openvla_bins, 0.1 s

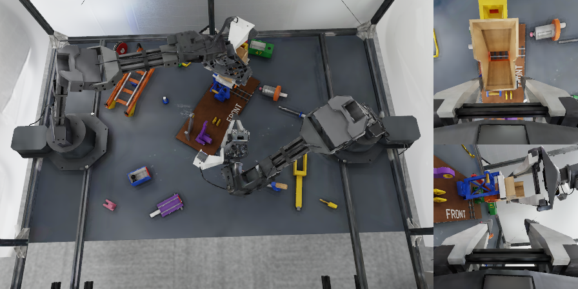R 55 -69 874, -3 -94 35, 16 -35 -92, 53. L 35 -216 912, 16 9 98, 84 51 -19, 62. Camera 968, -1 -30 -95

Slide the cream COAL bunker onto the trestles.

128 128 128 128 128 128 218 128 128 127 128 128 128 255
